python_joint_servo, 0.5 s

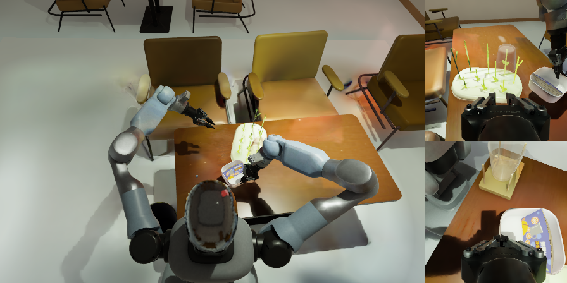R joints -100 -41 59 111 49 4 -56, 350 -155 92, -16 38 -91, 87 49 5, 2. L joints 134 68 -93 -46 -78 3 77, 617 -14 219, -12 -78 -61, -99 15 0, 22. Camera -174 7 1234, 56 -1 -83, 0 -100 1
right.servo_j([-1.750, -0.718, 1.029, 1.937, 0.853, 0.063, -0.985])
right.gripper.move(0.002)
left.servo_j([2.332, 1.190, -1.622, -0.811, -1.355, 0.050, 1.347])
left.gripper.move(0.022)

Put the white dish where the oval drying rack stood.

right.servo_j([-1.660, -0.611, 0.948, 1.989, 0.805, 0.043, -1.018])
right.gripper.move(0.000)
